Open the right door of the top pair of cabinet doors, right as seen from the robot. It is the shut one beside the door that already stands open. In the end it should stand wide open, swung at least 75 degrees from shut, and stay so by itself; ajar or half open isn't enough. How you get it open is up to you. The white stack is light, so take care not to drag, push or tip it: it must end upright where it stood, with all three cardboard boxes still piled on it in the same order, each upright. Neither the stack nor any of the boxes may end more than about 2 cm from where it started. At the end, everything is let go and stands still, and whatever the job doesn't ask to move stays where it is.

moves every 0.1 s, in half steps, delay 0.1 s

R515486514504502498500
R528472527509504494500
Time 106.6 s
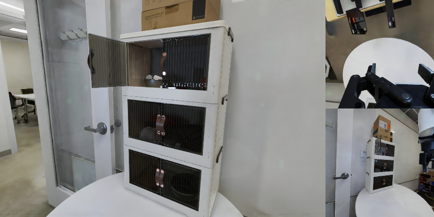C511 R403546308517598489421520558089e378450200

R559442552516506486500
R584416574521508480500
R599400588525512478500
R603394596528512477500
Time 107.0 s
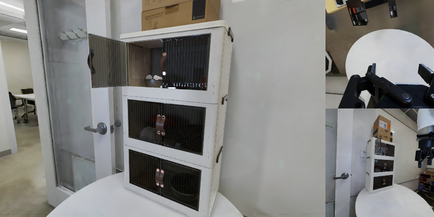C511 R411540314523597497423520560089e377450201

R604396598527514479500
R603400600525514478500
R604404603525514478500
R604406606525514478500
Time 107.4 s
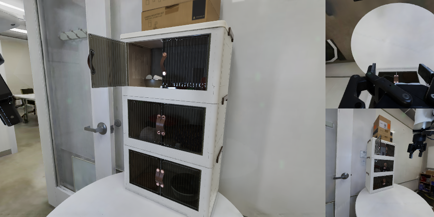C511 R423527325532594508428519567089e375449204

R603406607525514478500
R604408610525512478500
R602408613525512478500
R601410615525512478500
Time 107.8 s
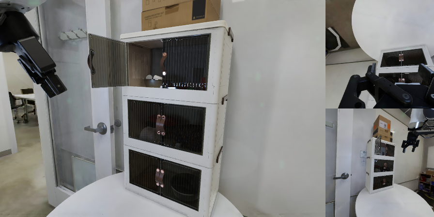C511 R440511341545587520435517574089e378446213

R590420606523512481500
R579432597519510484500
R570440589518510485500
R553454570513508489500
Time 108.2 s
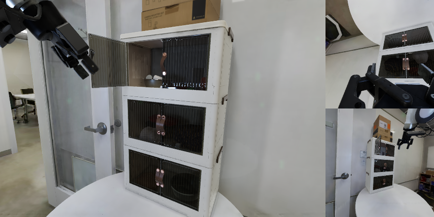C511 R453501354554580527440514579089e382444222

R552454569513508489500
R555450571514508488500
R563446578518508485500
R553456567514506488500
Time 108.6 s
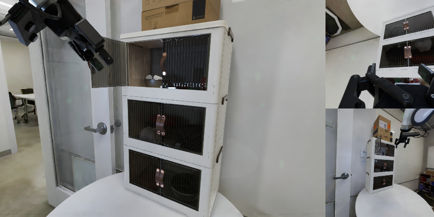C511 R460495362560574531443512582089e386444228

R553458570515506490500
R558456575516506489500
R562450582517506487500
R552460572515506490500
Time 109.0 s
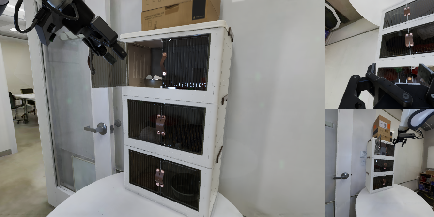C511 R468490370565568534446509584089e391444234

R554462577515506490500
R556462581516506489500
R559460587517506487500
R551466578516504489500
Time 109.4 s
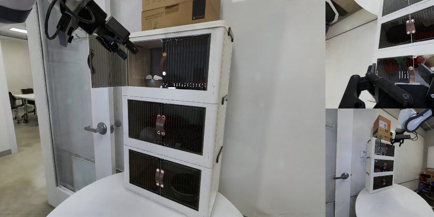C511 R475485379570562536449507586089e398444241

R547472573515504490500
R542476565514504492500
R537476562513504494500
R532478555510504495500
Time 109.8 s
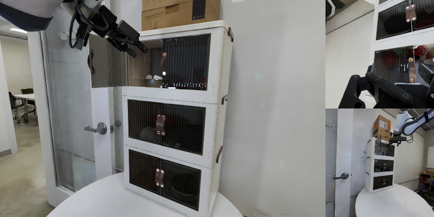C511 R481483387573556538451504587089e404446247

R526480549510502495500
R522482541508502495500
R518484536508502495500
R514484534507504497500
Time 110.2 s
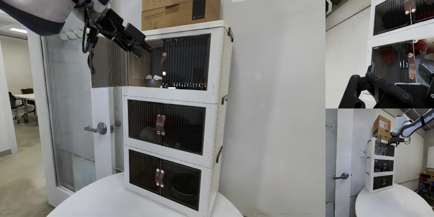C511 R484482392574554540452502588089e409448251

R513484533507504497500
R514484532505504496500
R513486524505504496500
R510488518
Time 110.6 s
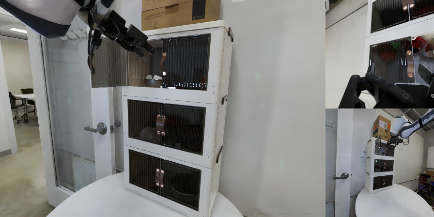C511 R486481396575552541452500588089e411449253

R508488514
R505486510
R504486509
R505486508
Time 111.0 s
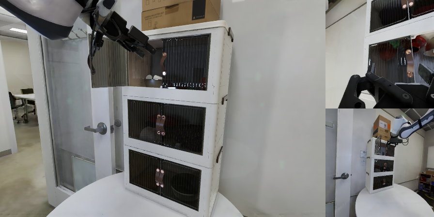C511 R486481397575551541452499588089e411449254

R503490507
R504494505
R503498502
hold
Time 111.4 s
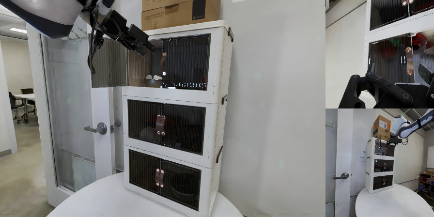C511 R486480397576550541453499588089e412450255

hold
hold
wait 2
R513502524
R527506552
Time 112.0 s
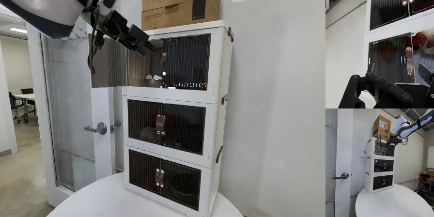C511 R487480398576550540453499589089e412450255

R537510569
R546518586
R552524595
R543520583
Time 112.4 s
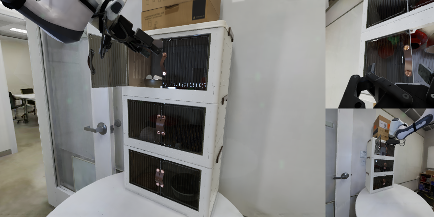C511 R491481405577550540454499589089e417455263

R546518579
R549514574497494501500
R554508565497494498500
R559504557497496498500
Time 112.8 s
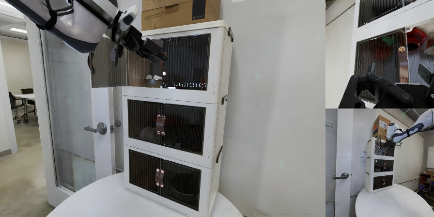C511 R497485415577550540455498589089e423463273

R557502541
R552498529
R544492513
R537488501
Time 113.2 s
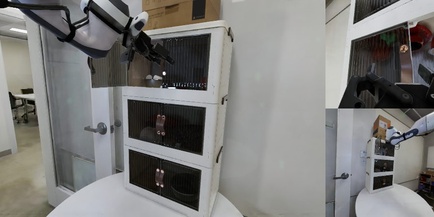C511 R504487420577550540455499589089e427470279

R521488489
R506488483498494499500
R493490465498494499500
R481490446498494499500
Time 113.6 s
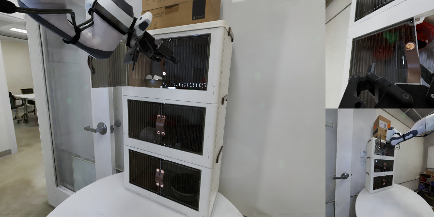C511 R507487420577550539455499589089e428471280

R471490421498494499500
R464492398
R466498402
R472502387
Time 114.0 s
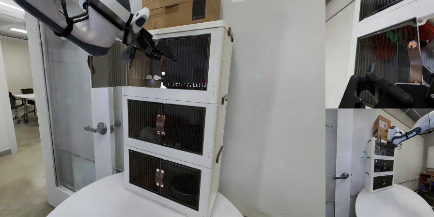C511 R506485416577549540454500589089e426466275

R479506377
R483508377
R493510369
R500510365
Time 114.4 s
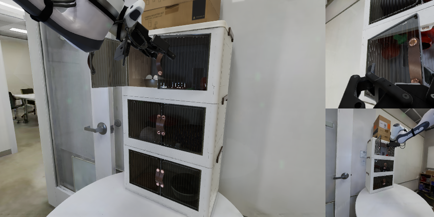C511 R503484403577549541453501588089e421456263

R504512367
R510512368
R515512371
R520512374
